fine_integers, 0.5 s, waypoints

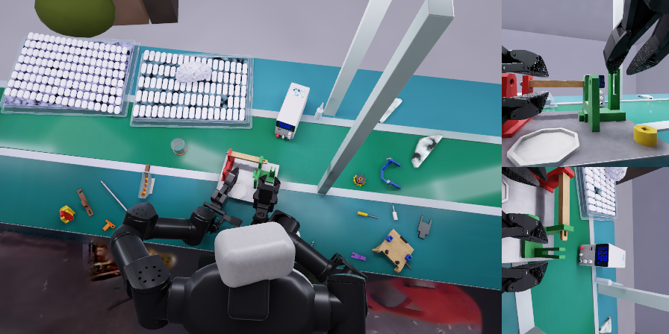R 456 -62 126, 85 -17 -50, -19 -98 0, 30. L 488 80 97, 90 -44 0, 0 -1 -100, 24. Camera 49 -5 1389, 34 2 -94, 5 -100 0
45563,-6169,12601,26289,-2527,15080,3037,48780,8008,9736,-9600,15376,-15451,2379

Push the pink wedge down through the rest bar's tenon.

45569,-6180,12602,26289,-2536,15081,3018,39792,4743,18848,-9601,21758,-16578,2419
